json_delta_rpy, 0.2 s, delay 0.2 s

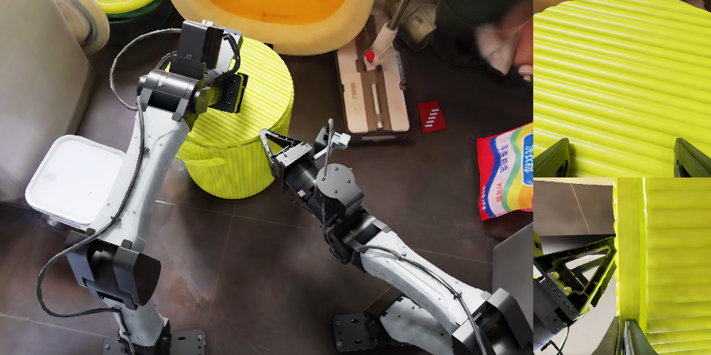R 318 -24 281, 85 53 -2, -2 -1 -100, 5. L 427 45 294, 59 -26 -76, -40 -92 0, 64. Camera -102 19 1032, 41 -4 -91, -10 -100 0

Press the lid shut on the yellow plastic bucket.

{"right": {"position": {"x": 0.0, "y": 0.1, "z": 0.3}, "grip": 0.00}, "left": {"position": {"x": -0.2, "y": 0.0, "z": 0.4}, "rotation": {"roll": -0.1, "pitch": -0.1, "yaw": 0.3}}}
